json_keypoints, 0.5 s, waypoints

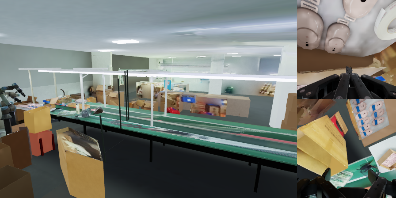R 369 -370 435, 48 -3 -88, 1 100 -3, 88. L 105 1077 54, 68 -33 -65, 56 81 18, 0. Camera 822 -4599 1074, 51 83 -20, 85 -52 0
{"right": {"points": [311.5, -366.4, 540.2, 368.7, -423.7, 436.6, 370.3, -316.1, 433.9]}, "left": {"points": [23.4, 1116.2, 132.7, 111.0, 1085.3, 56.1, 99.8, 1069.1, 52.5]}}

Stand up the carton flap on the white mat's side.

{"left": {"points": [5.8, 1061.0, 65.0, 84.5, 1017.3, -15.0, 70.4, 1003.7, -18.9]}}
